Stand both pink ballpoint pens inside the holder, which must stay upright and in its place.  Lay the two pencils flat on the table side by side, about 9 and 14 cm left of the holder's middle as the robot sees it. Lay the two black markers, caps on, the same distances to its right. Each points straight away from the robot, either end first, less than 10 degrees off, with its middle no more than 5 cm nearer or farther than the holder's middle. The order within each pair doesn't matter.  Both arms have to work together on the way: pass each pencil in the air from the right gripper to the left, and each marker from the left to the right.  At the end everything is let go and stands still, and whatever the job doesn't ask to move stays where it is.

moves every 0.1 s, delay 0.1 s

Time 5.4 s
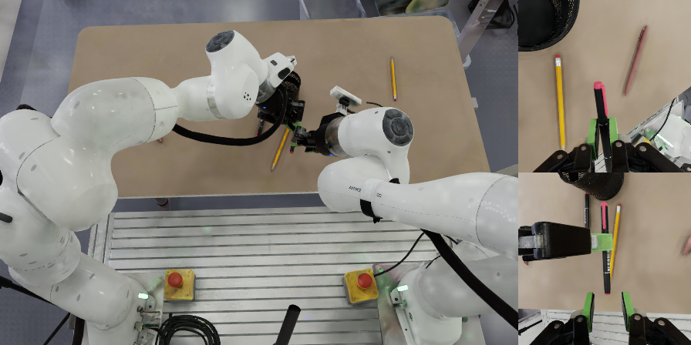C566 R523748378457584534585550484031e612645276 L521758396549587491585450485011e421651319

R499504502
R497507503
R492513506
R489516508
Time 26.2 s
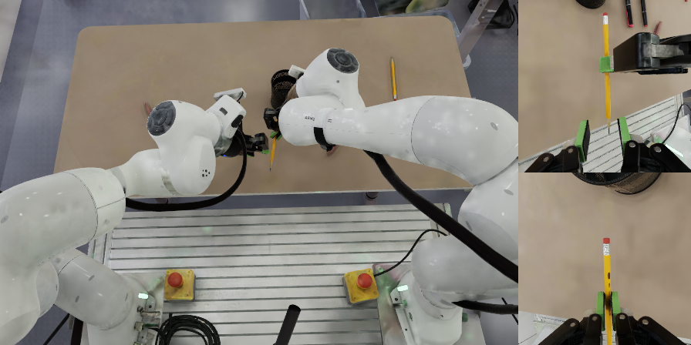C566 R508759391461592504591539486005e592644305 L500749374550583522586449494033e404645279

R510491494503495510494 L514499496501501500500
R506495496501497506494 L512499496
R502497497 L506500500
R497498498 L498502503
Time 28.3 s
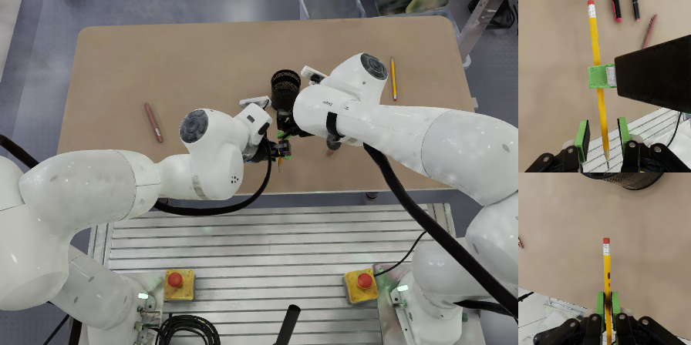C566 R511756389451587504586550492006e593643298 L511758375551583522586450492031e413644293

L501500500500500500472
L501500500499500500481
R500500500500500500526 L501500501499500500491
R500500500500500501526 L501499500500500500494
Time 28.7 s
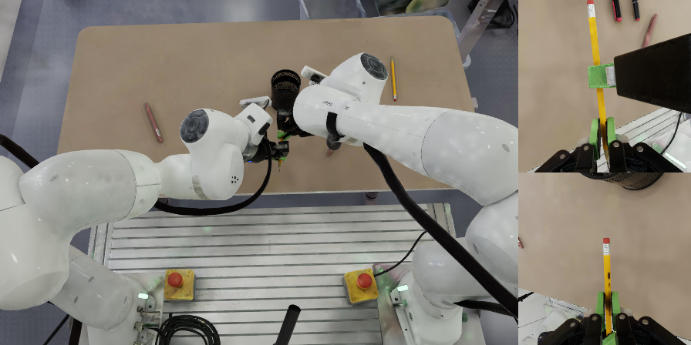C566 R511756389451587504586550492006e593643297 L511758375550584522586450492006e413644294

R502495499500500501525 L500499500500500500494
R505490499500500500517 L499501500500500500494
R514483499499501499508 L492504505500499504494
R521479500498502498500 L487506508501498508494
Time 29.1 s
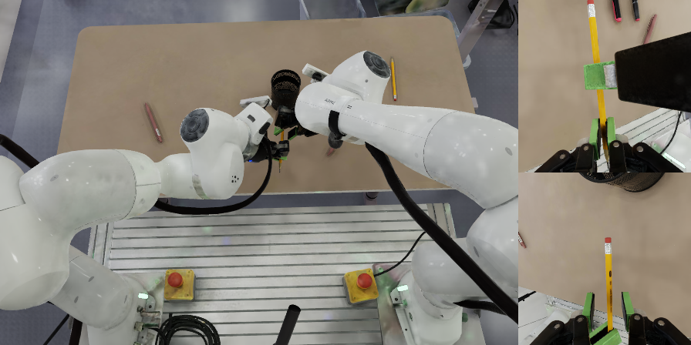C566 R512754390450587504586550492032e594643296 L511758375550584522587450493006e413644294

R533488505493505496500 L480509517501497514494
R522497504494504496500 L483506515501498513494
R526502508493505495500 L478508521501497516494
R514500504495504497500 L487506514501497511494
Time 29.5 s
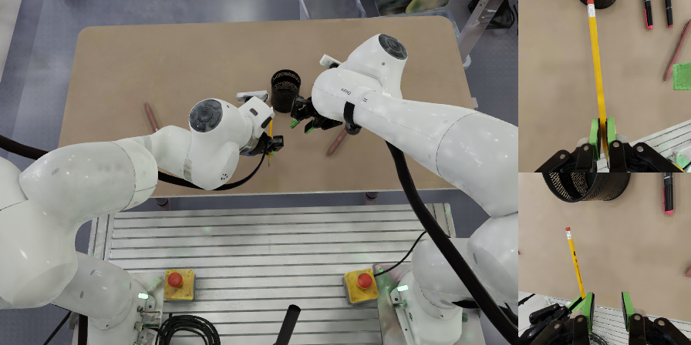C566 R523750392455589501588544483031e594643292 L503762381534591524594467495006e414645295

R533509510490507493500 L483508532501496514494
R544518517485512490500 L481510546501497517494
R557525524481514487500 L481512561501496518494
R554522525481514489500 L493513559501497513494
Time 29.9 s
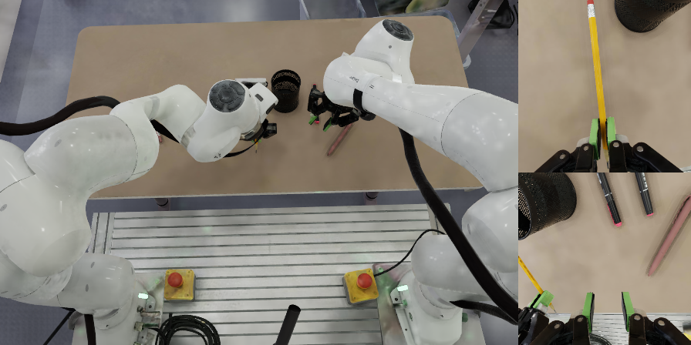C566 R538756398466594491589528463031e595643301 L494765396511596525599488500006e416646305

R546519519484512489500 L500519543500499508494
R541517516486511490500 L500521536501499505494
R528511511490508493500 L503522522
R519506508493504496500 L503520513
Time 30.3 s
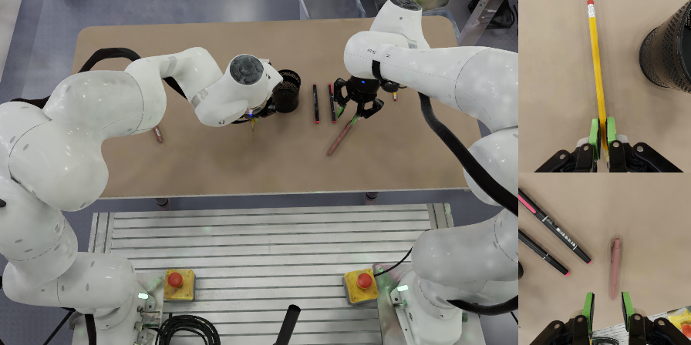C566 R557764407478594476582505444031e601646320 L492774414501597525600499502006e416653327

R507501502497502498500 L503511505
L501506503
L501502501
hold
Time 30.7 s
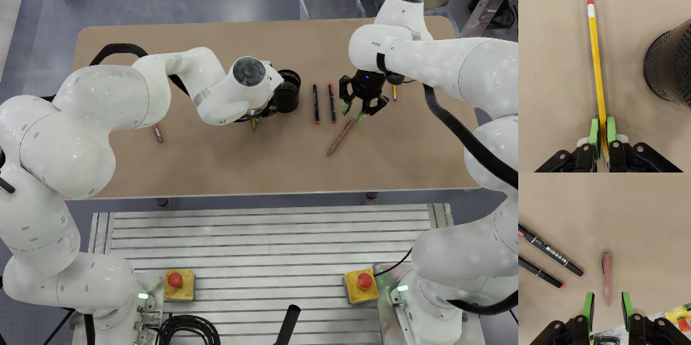C566 R560765408480594472581500441031e602647324 L492778416500597526600499502006e417656332

hold
hold
hold
hold
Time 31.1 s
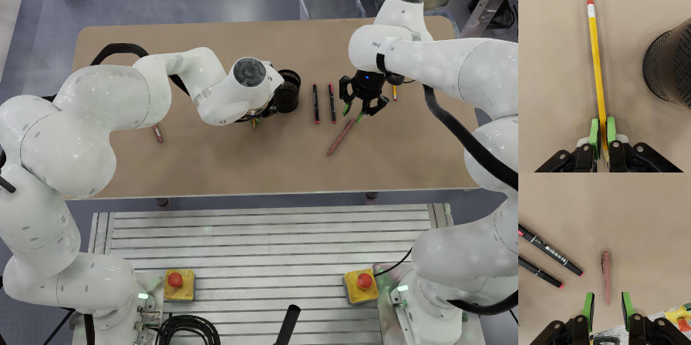C566 R560765408480594472581500441031e602647324 L493779416500597526600499502006e417656332

hold
R500504500 L500500500500500500526
R499508501500499500500 L500500500500500500526
R499518502 L500500500500500500524
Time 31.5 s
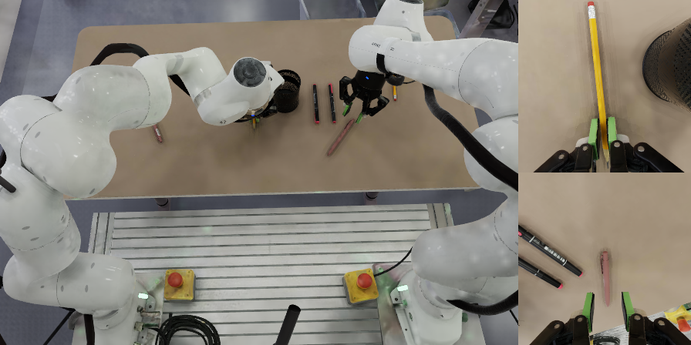C566 R560766408480594472581500441031e602647325 L493779416500597526600499502013e417656332

R499524503500498500500 L500500500500500500515
R501526502 L500494499500500500506
R500523503 L500488498
R501516502 L494479497499499500500
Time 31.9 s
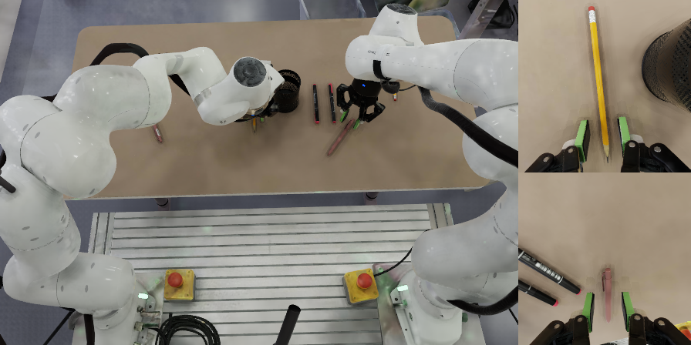C566 R560775408480594471582500443031e603649330 L493777416500597526600499502032e417655331

R500511501 L488474496497499500500
R501505501 L475479499494497500500
R500503501 L466486500492496499500
R500502502501500499468 L459495503490495498500
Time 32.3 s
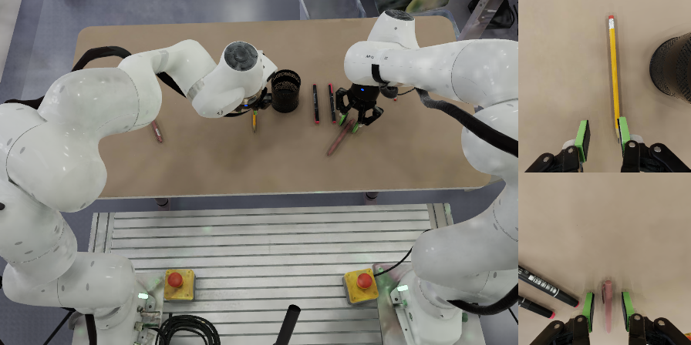C566 R560778408480594471582500443031e604650332 L486769416500598521600499506032e415652325

R500502502500500499468 L457497504490495498500
R500501501500500499471 L457498504489495498500
R501501501500500500480 L457497504490495498500
R501496500500500500489 L457497504490495498500
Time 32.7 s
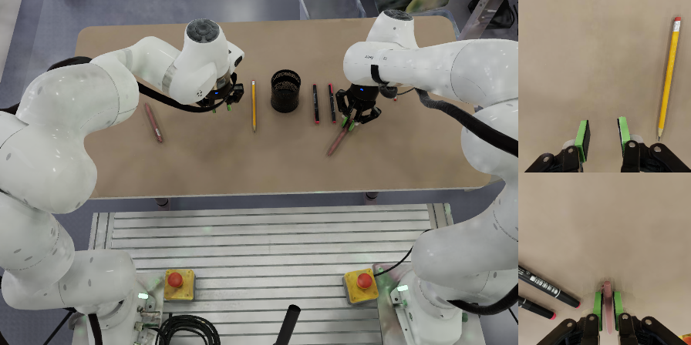C566 R560778409480594472582500442010e604650332 L468768418502600507599497515032e411650322

R501491500500500500491 L457497504490494498500
R496478503503497500491 L458497504489494498500
R490468506507494500491 L457497505489495497500
R479460510513489500491 L459498506489495497500
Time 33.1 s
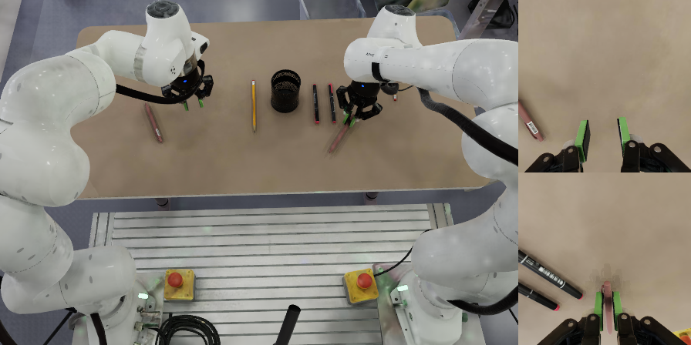C566 R559773410481595475584502445009e603649328 L448767419505600493597497525032e407650323

R474459513518484500491 L459498506490494497500
R468460517522481500491 L459497506490495498500
R467462518523480500491 L459496506490495498500
R466463520524480500491 L462497506490495498500
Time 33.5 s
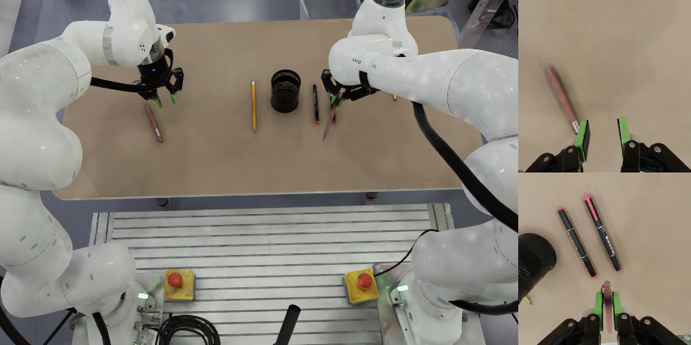C566 R547755416484599498594515471009e598645315 L430766421509597479594498534032e402652328

R468462520524480500491 L466498505491495497500
R468462520525479500491 L478498503494497498500
R466462520525479500491 L487497502496499498500
R465464520524479500491 L497497500
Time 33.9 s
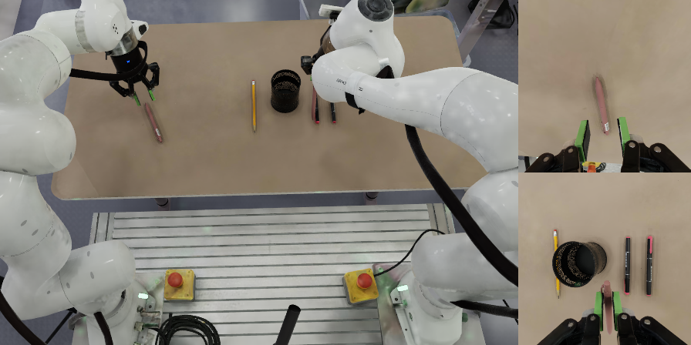C566 R532738425478593528598520509009e595643305 L416766423513594470591500540032e397655333

R465465521523480501491
R465473524523480501491
R463482525522480501491 L502499498
R464495526519483501491 L501500499
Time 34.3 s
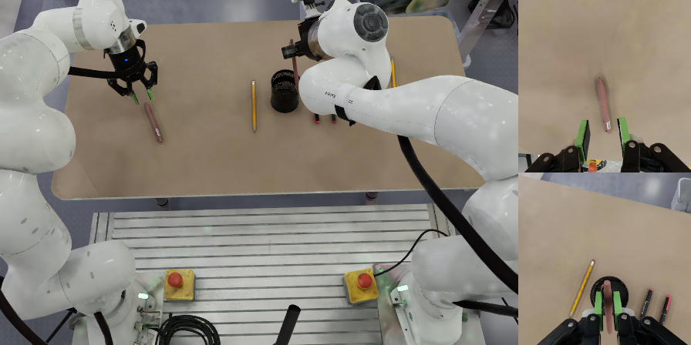C566 R516724433465579550589511545009e594644305 L416766423514594469592500540032e397656334

R468500525517486501491 L500500499
R478501518512490500491
R484500511507494500491
R493497504503497500491
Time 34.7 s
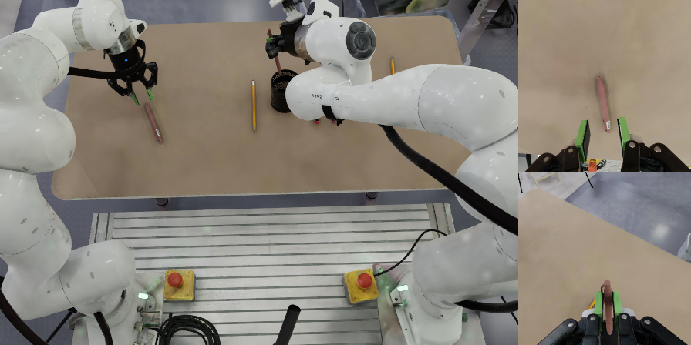C566 R505725441454567558579501562009e594646318 L416766423514594469592500540032e396656334

R497498501
hold
hold
hold
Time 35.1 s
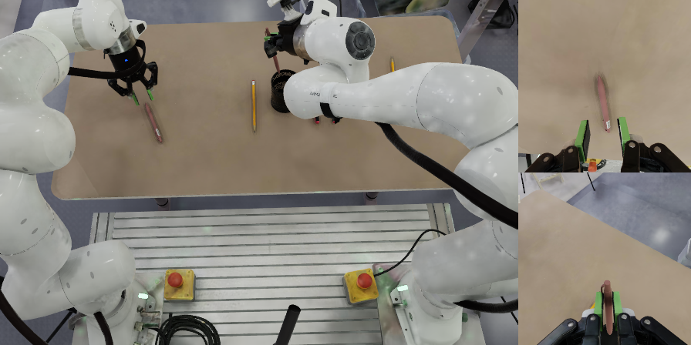C566 R504724442452566559578500563009e594646319 L416765423514594469592500540032e396656334

hold
hold
hold
R500504499 L500504500
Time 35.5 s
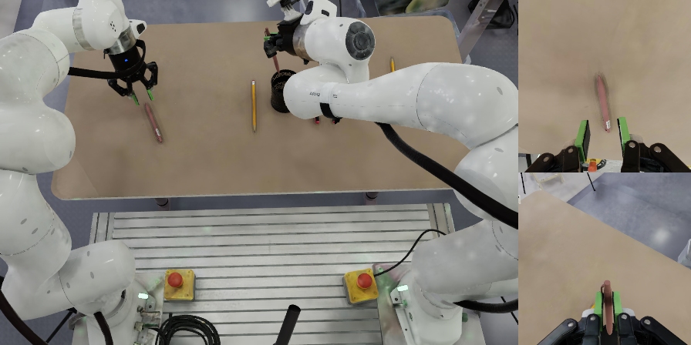C566 R504724442452565559578500563009e594646319 L416765423514594469592500540032e396656334

R501508498 L500508500
R504519494 L499517500
R506526492 L499524501
R508534489 L498526501
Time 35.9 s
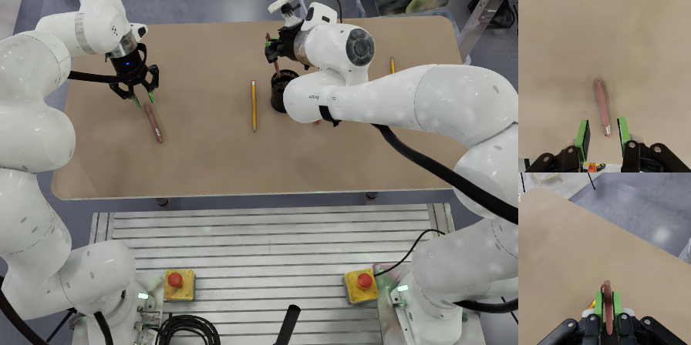C566 R505730440452566558578500563009e594647321 L416770422515594469591499540032e396656335

R509536489 L499523501
R509534490 L499515501
R507530491 L499511501
R504522493 L499506501
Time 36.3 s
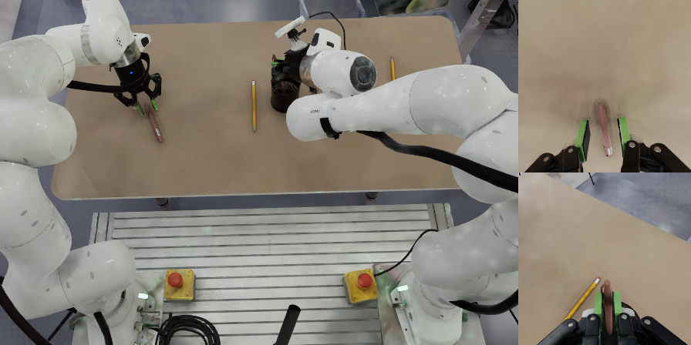C566 R509744436452566559578500563009e595649326 L416778422515594469591499540032e395658338

R503517495 L499503501
R502509497 L499501501500500501468
R501506498 L499501501500500501468
R500502499500500500519 L500500501500500500472
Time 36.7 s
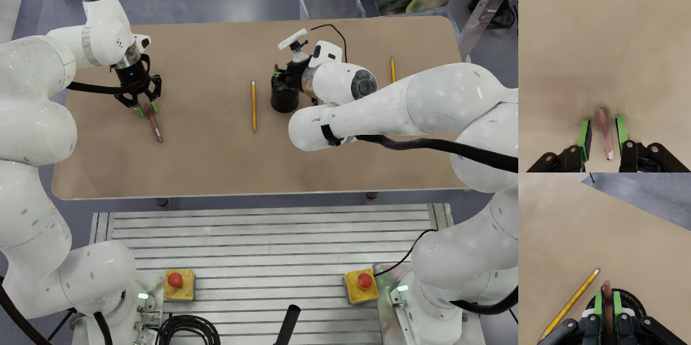C566 R510750434452565559578500563009e595650330 L415779422514594469592499540024e395659338

R499501500500500500519 L500500501500500500481
R499500500500500500518 L500495501500500500490
R500500500500500500510 L500489500500500500491
R503496497 L508476501502502499491
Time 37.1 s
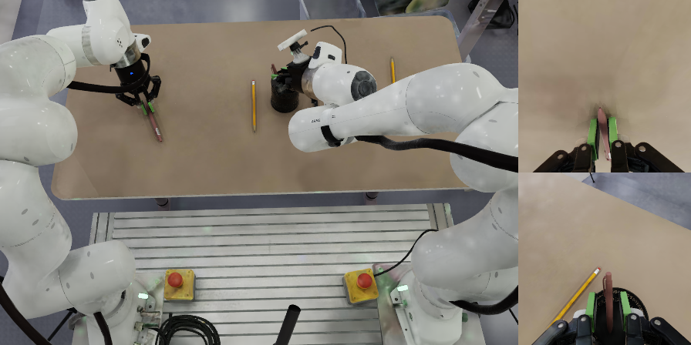C566 R510751434452565559578500563026e596650330 L415778423514594469592499540010e396658338

R505492493 L517466501504504499491
R516486487498501499500 L534462503509507498491
R525484485496503498500 L544464505512510496491
R529492492494504498500 L552467506515512495491
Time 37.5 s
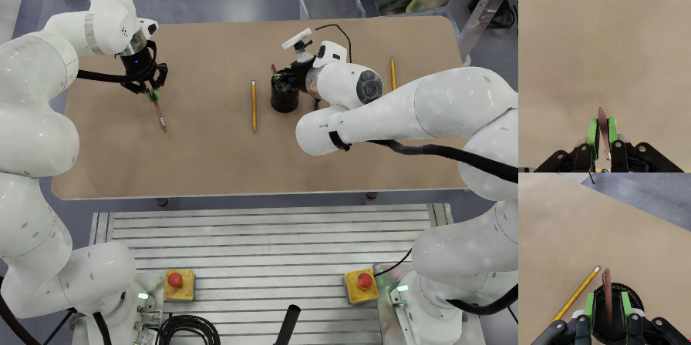C566 R514746432453566559579501562028e598648325 L425764426514596477595494532010e399654331

R528500496493505498500e513494484 L529482503509506497491
R525503498493505497500e511496489 L507496499
R532505501492506496500e514496490 L518491504506505498491
R532506501492507496500 L523488505507506498491
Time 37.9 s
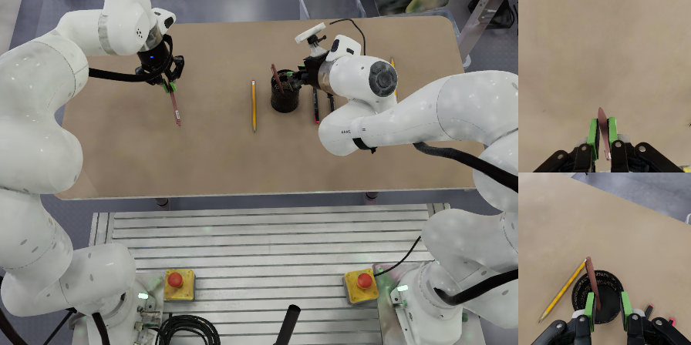C566 R522745431457570556582504558028e603645319 L436757428515598488597488522010e403651325

R550511509487511495500 L541475502510508498491
R562516514482514495500 L541473506513511496491
R566516518480514495500 L556466510516512495491
R560517516481514495500 L559467505516513496491
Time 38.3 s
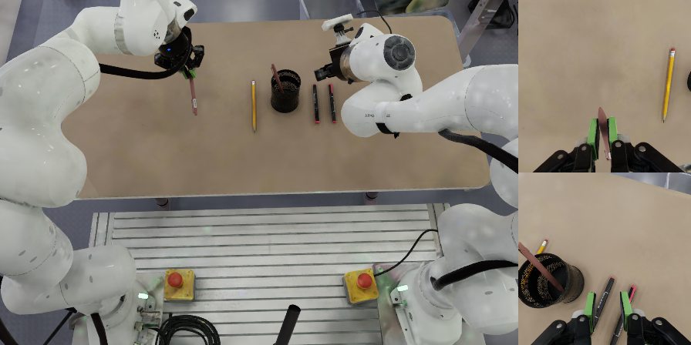C566 R545750437472584547591508541028e608645318 L454746432519598504598481504010e407649320

R550516514484512495500 L554468509517514495491
R533509511490508496500 L528483506510507497491
R540514511487510496500e521509522 L530482505510508497491
R559519515483514495500 L542473508517514496491
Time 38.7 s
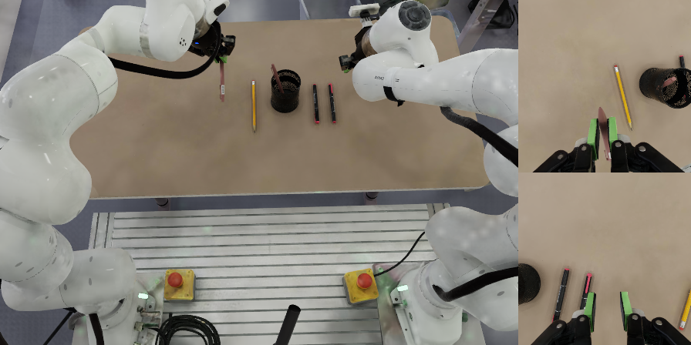C566 R564756442484593532597508523028e610647323 L473735436525595520596478484010e410648316

R569519521481514494500 L561464508522518494491
R559515519483513495500 L556470505523519494491
R551512515484513494500 L551475510524519493491
R535508511489509496500 L552488506522518493491
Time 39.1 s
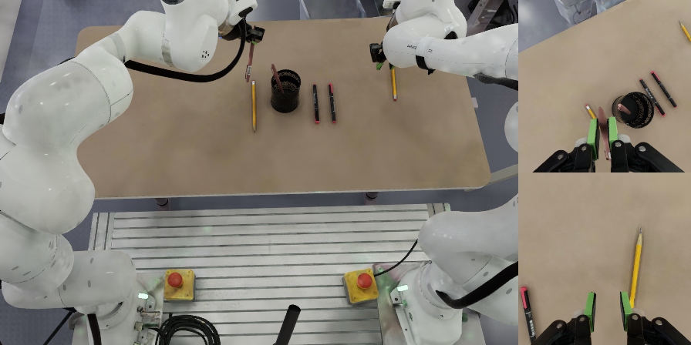C566 R589764450496599509600504500028e623655337 L496721441539582541586483452010e413648315

R525507509492505497500 L553498503521517493491
R510503503497502498500 L546509502518515494491
R503500500e494500502 L540514501516513495491
L528511500511508497491
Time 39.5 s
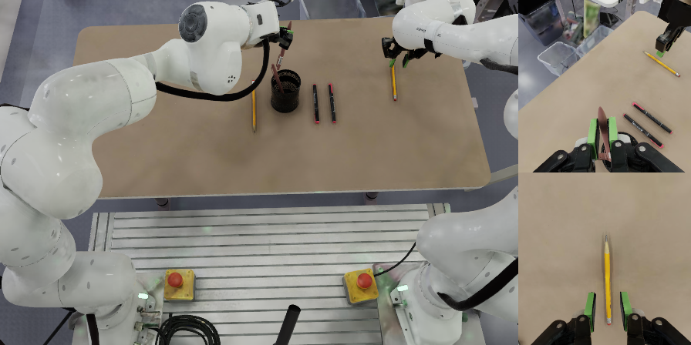C566 R598766453499600500600501494028e626660344 L518721443556565551571495429010e415651323

L518505501507505497491
L507500501503503499491
hold
hold
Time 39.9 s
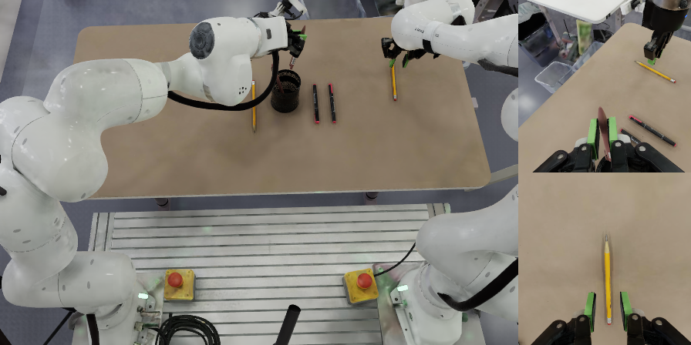C566 R598766453500600500600500493028e625660343 L524723443561559553565499424010e415655330

hold
hold
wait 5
R499504500 L498506498
R499508499 L497512497
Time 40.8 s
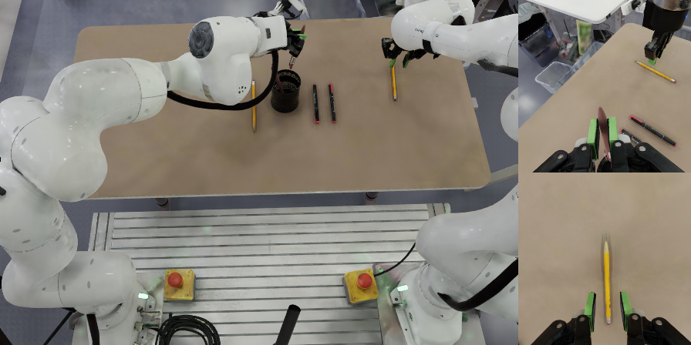C566 R598766453500600500600500493028e625660344 L524723443562559553565499424010e415655331

R499517498 L495524496
R500523499 L494533495
R500525500 L493538495
R500523501 L492536495
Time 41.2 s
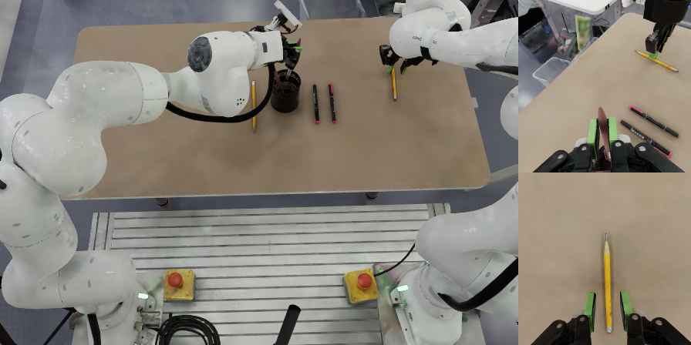C566 R598774452500600500600500493028e626661345 L522734441561559552565499424010e414656334

R500516502 L495528495
R500511502 L496522496
R500505502 L498512498
R500503501 L499507499
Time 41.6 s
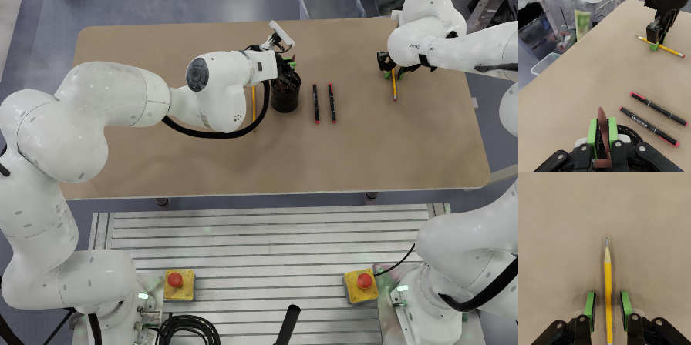C566 R598779452500600500600500493028e627663347 L519746439561559553565499424010e413660339

R500503501500500500472 L501502500500500500519
R500503501500500500472 L501501500500500500519
R500503501500500500475 L501500501500500500518
R499504500500500500484 L501500501500500500508
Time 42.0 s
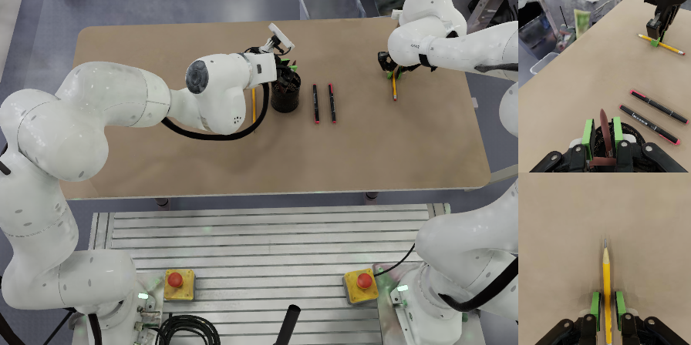C566 R598779452500600500600500493011e627663347 L519747438561559552565499424024e413660339

R500499500500500500492 L498497498
R500493500500500500493 L495493495
R496482497500500501494 L487488487499499500500
R492472493 L483485481498498501500
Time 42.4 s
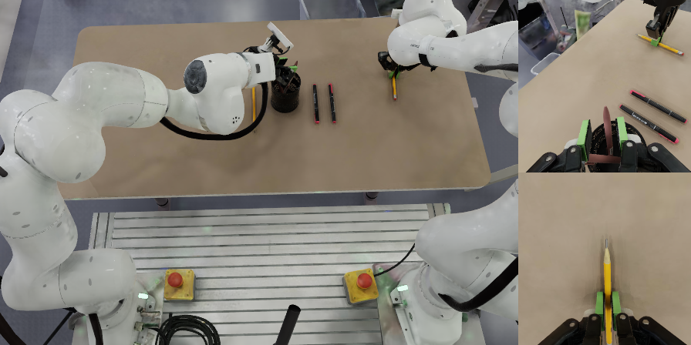C566 R598777452500600501600500493006e626662346 L517745437561559553566499425028e412658337

R481472482499499504493 L483488472495496502500
R471478474500499507493 L486492466492494503500
R460487465501499510493e479476469 L489499460489491503500
R455490461501499510494e471475466 L491504458487489502500
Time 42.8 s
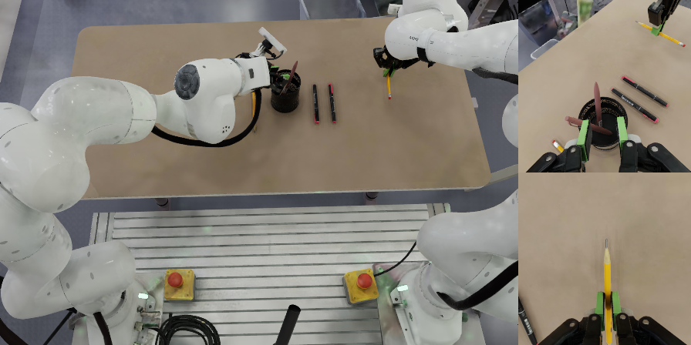C566 R588767444492600500600508494006e622655338 L512741425556565551571494430028e411651323

R450492457501499510494 L494503466489490501500
R472494476501499506494 L495503477492493500500
R475496477501499506494 L495504473490491499500
R460494473500499510494 L496505462486488497500
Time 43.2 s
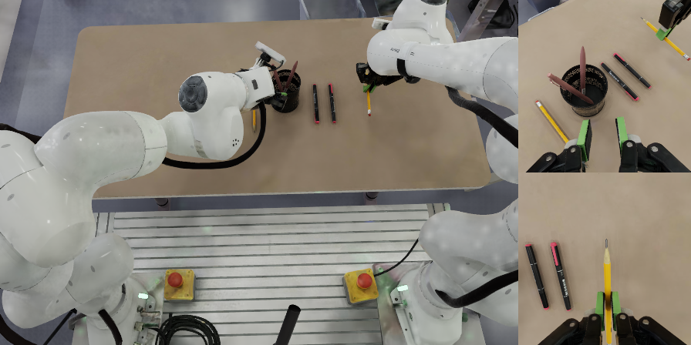C566 R572764430481598501598519496006e609647324 L509743411549573547580484442028e418646303

R446493462501499510494 L495503457485487497500
R444492465502499507494 L494504460484486495500
R444493469501499508494 L492506464483486494500
R445493472500499509494 L493505464484487494500
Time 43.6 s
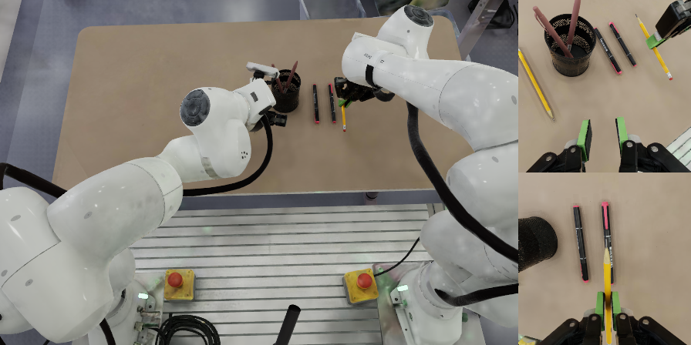C566 R551761415469595501595531497006e592645310 L508746394546580539588467465028e426648281

R447494471500499508494 L495503462484487494500
R445494470500499507494 L494504467486488494500
R444494470501499507494e493500480 L495503473487490495500e489503481
R450495474501500507494e499500485 L496502482491493496500
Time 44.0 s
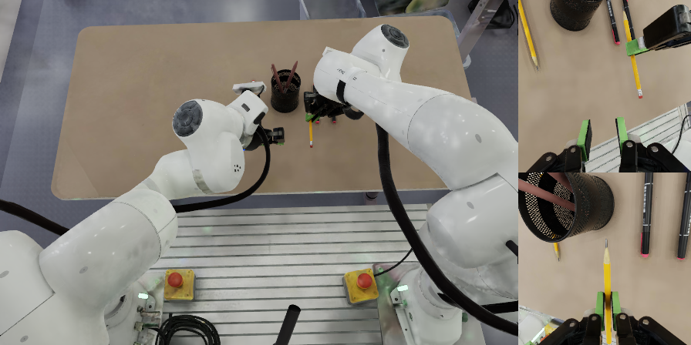C566 R528758402458591500591542499006e583645300 L507748379548583529588453491028e425650268

R456496477500500507494 L498500488494496498500
R471498484500499505494 L499499495498498499500
R481498491 L500499498
R492500496
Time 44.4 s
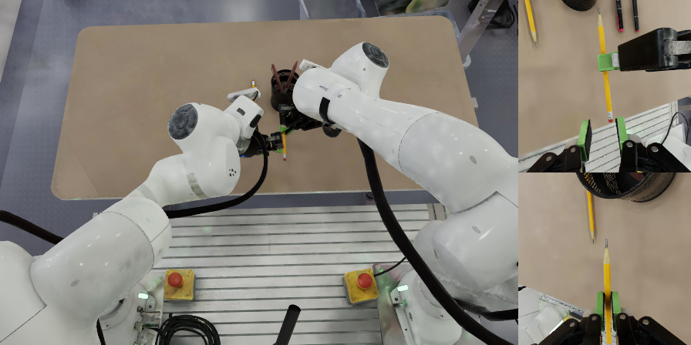C566 R512756393451587501587549500006e583645295 L506748375549584525587450499028e423651265

R496500498
hold
hold
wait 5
L502504501
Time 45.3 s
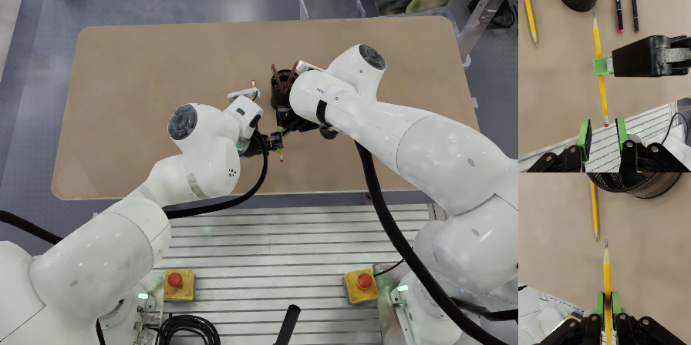C566 R511756392450587501587550500006e583646294 L506748375549583526586450499028e423651265

L504507502
L509513504
L512516506
L512517506
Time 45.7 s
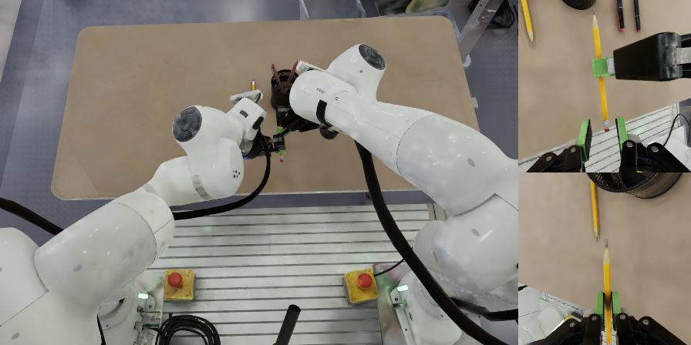C566 R511756392450587501587550500006e583646294 L508752376549584526587450499028e423649270

L511516506
L507510504
L505505503
L501500502500500500472
